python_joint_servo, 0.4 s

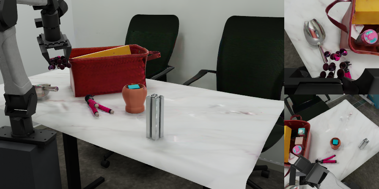R joints 2 77 72 -62 -10 -36, 271 15 173, 37 19 -91, 62 -78 9, 54. Camera -736 -593 432, 91 26 -32, 27 -96 -1
arm.servo_j([0.040, 1.352, 1.255, -1.088, -0.174, -0.622])
arm.gripper.move(0.054)

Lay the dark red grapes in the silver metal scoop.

arm.servo_j([0.241, 1.430, 1.290, -1.028, -0.146, -0.567])
arm.gripper.move(0.015)
